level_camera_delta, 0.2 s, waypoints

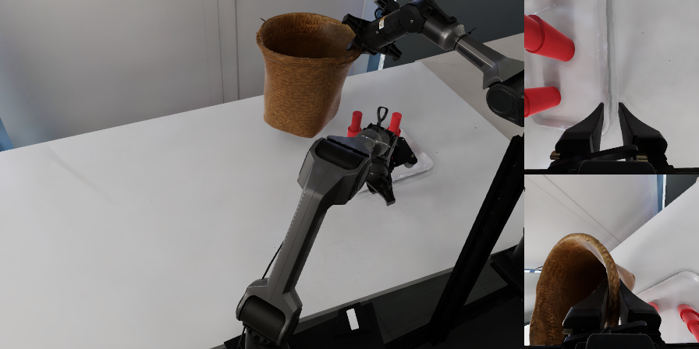R 230 667 1119, -41 70 59, 82 56 -10, 16. L 277 914 884, 15 94 32, 34 25 -91, 26. Camera 941, 0 70 71, 100 0 0

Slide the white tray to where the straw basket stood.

R467505477499492498484 L492461487503498497501
